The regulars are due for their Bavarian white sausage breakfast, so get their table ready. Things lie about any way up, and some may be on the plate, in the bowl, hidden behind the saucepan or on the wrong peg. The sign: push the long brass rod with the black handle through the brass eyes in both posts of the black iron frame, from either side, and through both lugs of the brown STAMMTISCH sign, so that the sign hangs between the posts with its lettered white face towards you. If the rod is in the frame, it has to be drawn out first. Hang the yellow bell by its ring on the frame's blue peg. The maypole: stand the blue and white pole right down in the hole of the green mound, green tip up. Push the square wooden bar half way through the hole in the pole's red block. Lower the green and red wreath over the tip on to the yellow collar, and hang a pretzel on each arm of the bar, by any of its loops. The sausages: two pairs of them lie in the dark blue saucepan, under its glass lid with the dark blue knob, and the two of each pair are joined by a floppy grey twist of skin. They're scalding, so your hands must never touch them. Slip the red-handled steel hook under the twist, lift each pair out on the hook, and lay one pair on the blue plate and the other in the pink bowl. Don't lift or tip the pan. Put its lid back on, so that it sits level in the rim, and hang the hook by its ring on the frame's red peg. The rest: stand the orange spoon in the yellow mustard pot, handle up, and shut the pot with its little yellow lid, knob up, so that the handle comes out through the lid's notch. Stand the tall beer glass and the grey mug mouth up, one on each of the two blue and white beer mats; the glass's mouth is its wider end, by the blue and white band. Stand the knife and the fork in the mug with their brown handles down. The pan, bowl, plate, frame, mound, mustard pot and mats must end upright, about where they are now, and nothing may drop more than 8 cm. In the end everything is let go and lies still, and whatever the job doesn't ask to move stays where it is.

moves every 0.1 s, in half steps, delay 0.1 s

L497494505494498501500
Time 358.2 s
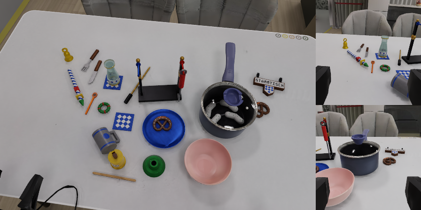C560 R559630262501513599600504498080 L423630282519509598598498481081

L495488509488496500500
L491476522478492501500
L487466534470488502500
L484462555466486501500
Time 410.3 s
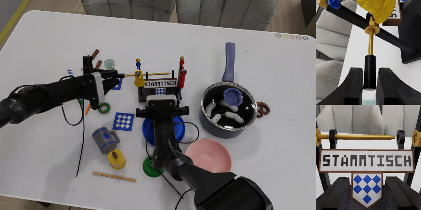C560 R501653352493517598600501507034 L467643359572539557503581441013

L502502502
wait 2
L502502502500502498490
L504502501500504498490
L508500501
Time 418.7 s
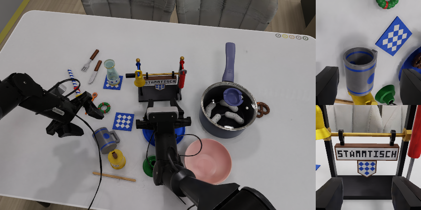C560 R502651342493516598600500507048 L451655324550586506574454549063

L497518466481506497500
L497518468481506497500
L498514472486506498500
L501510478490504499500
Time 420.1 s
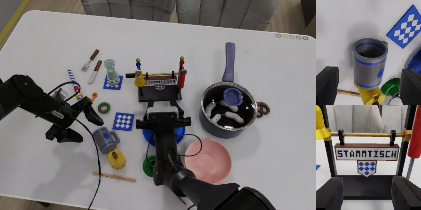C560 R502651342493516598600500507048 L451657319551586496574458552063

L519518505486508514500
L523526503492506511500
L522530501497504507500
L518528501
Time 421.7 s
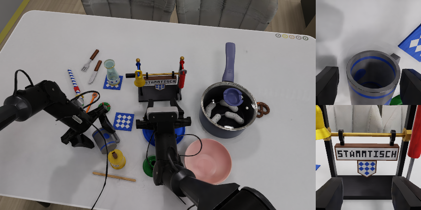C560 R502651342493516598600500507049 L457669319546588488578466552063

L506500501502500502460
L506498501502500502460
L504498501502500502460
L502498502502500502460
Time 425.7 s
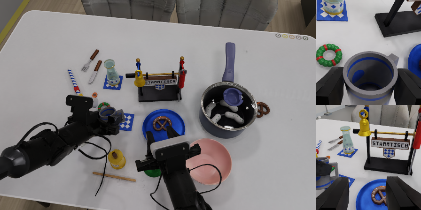C560 R500637311470527592595506529036 L464656332540563567592479466050

L545446528547548489490
L546446522543552488490
L547448515540552486490
L544446512540550482490
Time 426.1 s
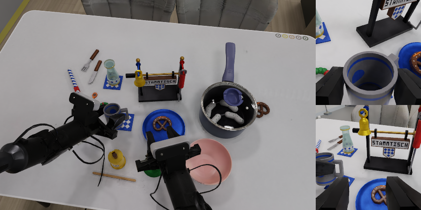C560 R500637311470527592595506529036 L467655333555552565581486443050

L544442512540550482490
L540440512540544480490
L538442509538540480490
L533444507534532481490
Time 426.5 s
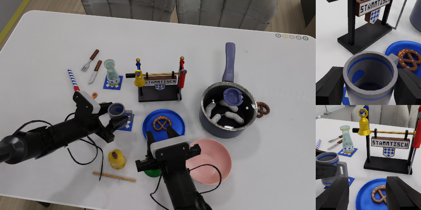C560 R500637311470527592595506529036 L471655333570543557566491425050

L531446506530526481490
L525456506526518482490
L520464509522512483490
L514466512518508483490
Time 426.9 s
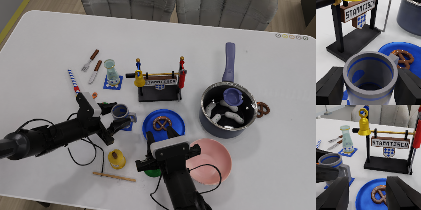C560 R500637311470527592595505529036 L473655332576538552558496418050

L512466512516506484490
L510462513516504484490
L510462513516504484490
L512466512515506482490
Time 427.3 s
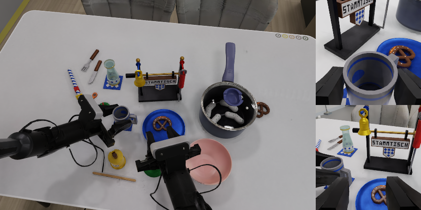C560 R500637311470527592595505529036 L473658333577538552557497418050

L512464510513506482490
L512458510513506482490
L510452513515504482490
L510452513515504482490
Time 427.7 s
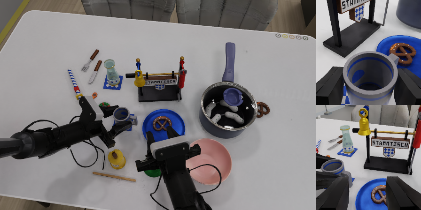C560 R500637311470527592595505529036 L473659332577538551557497418050

L512450512515504482490
L512452510513504482490
L511456508514504484490
L509462509512504488490
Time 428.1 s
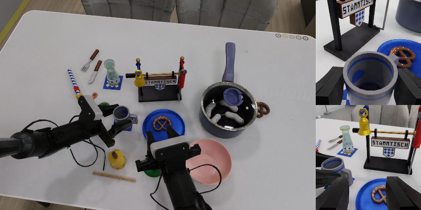C560 R500637311470527592595505529036 L474657333578534552556497417050

L507472507509504491490
L505482503505502493490
L504492499
hold
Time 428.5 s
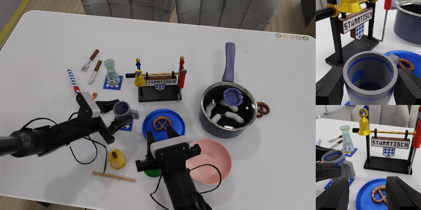C560 R500637311470527592595505529036 L474653334580528553555498417050

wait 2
L496504503499500506490
L493508505498500510490
L487512510496498515490
L481514511497498519490
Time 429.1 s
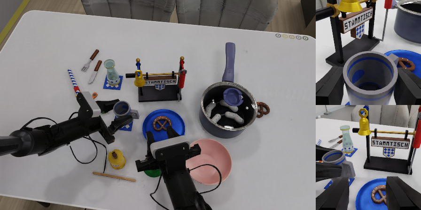C560 R500637311470527592595505529036 L474654335580530552555499417050

L485518508498498514490
L490520503499500508490
L496520501
L496522501
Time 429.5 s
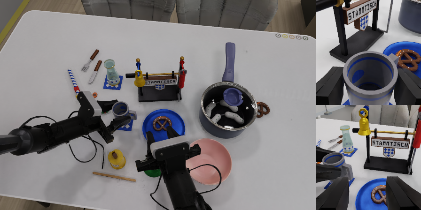C560 R500637311470527592595505529036 L473657336578535552556501417050

L498520500
L496516503
L496516503
L496514503
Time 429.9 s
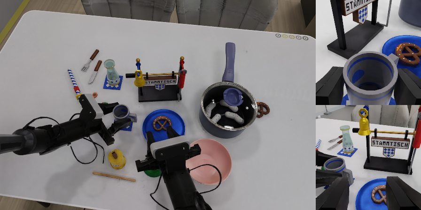C560 R500637311470527592595505529036 L473661335578536551555501416050

L498512502
L498506502
L498502500
hold
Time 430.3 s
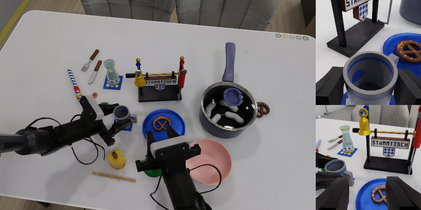C560 R500637311470527592595505529036 L473662336578536552555501417050

hold
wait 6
L498502500500500502518
L498502500500500502518
L498502500500500502514
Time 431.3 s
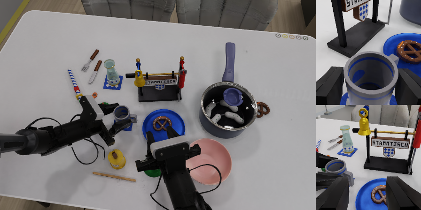C560 R500637311470527592595505529036 L473662336578536552555502417059

hold
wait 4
L484496488
L470490476
L454484462
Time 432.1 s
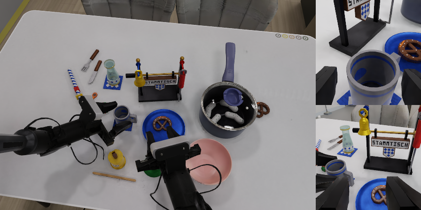C560 R500637311470527592595505529036 L471662335577536553556502417067

L447480453498502500500
R498504500498494498500 L452488463496498501500
R496506501494490499500 L462498473494492501500
R490510501486482498500 L463510483492482499500
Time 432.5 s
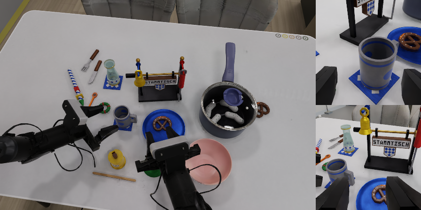C560 R499638311469528591595505531036 L462659331575538555558502419067

R486508504480478499500 L458518490490474501500
R482504503475474498500 L450524505488462502482
R478502503473472496500 L446526516488458504481
R469504494471472492500 L446528520488456504475
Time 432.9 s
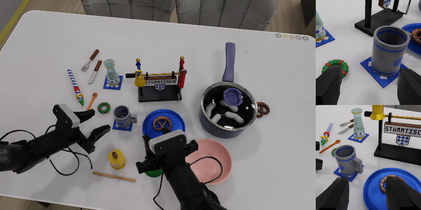C560 R497642311459541581590508542036 L454661330565541564571499429053

R464504489468474489500 L450528517489456506483
R452500479465482485500 L456528517489456506477
R448496473465490481500 L458528516488458504484
R446500465469492482500 L464524513490464503491
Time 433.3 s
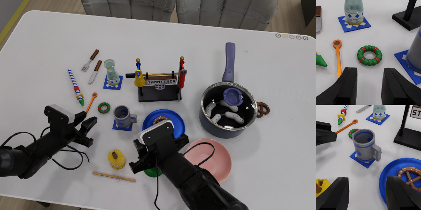C560 R489644309452558565584510553036 L445665335544546577587498451021

R459504470478500485500 L481518505492478503500
R461512469481502483500 L488516502494484503500
R470512476486504484500 L494514499494490503500
R470514476488504486500 L494512499494490503500
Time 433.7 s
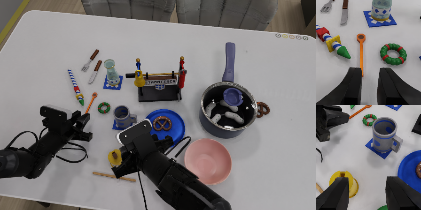C560 R481644304456570556583508555036 L440666337530549582594498467015

R476516475490506487500 L496512501494492501500
R482518476492506487500 L500510500496494501500
R491510483495506491500 L504506501
R496508488497506490500 L508504501500500502500
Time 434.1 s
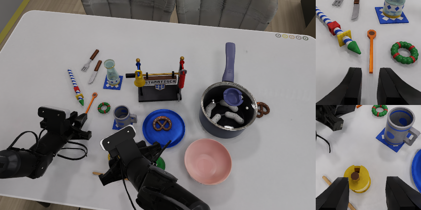C560 R475647300460575553583505555036 L437667337524551583596497474015

R497506490497506492500 L510504501
R499508490499506492500 L510506501
R501508490499506492500 L510506501498502500500
R503504493499506492500 L512506500
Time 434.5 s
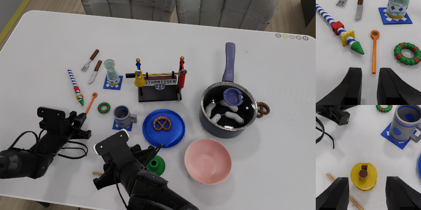C560 R473649298462576552584504555036 L436667338522551583597498476015

R505504495499506492500 L512506500
R505504493499506492500 L514504500
R507502495499506492500 L514504500500506502500
R512500498499506494500 L512504500
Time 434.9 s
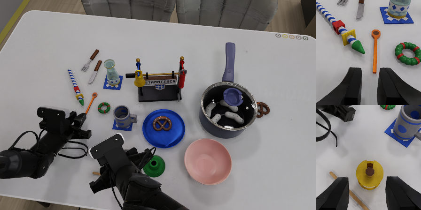C560 R471650297464577552584502555036 L436668338521551583597497477015

R514498502499506494500 L508504499
R517496504499506494500 L506502499
R517498504499506494500 L504500499
R517498504499506494500
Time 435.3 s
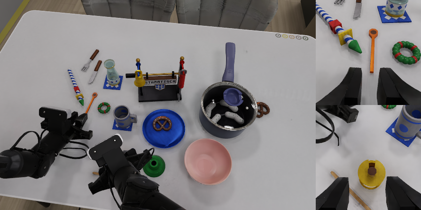C560 R471650297465578552584502554036 L437668338522551583597498476015

R512498502499506496500
R508496501
R504494501
R500494500
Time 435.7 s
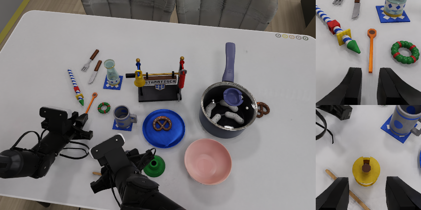C560 R472651297468579553585500552036 L438668337523551583597498475015

R500494500
R500496500
hold
hold
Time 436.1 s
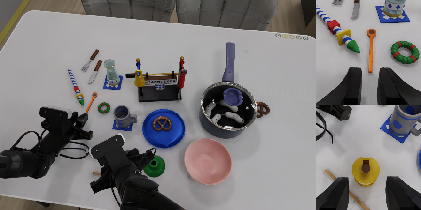C560 R472651297468579553585500552036 L438668337523551583597498475015

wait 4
R493512509
R488520516
R487524518500502500500
R484528516
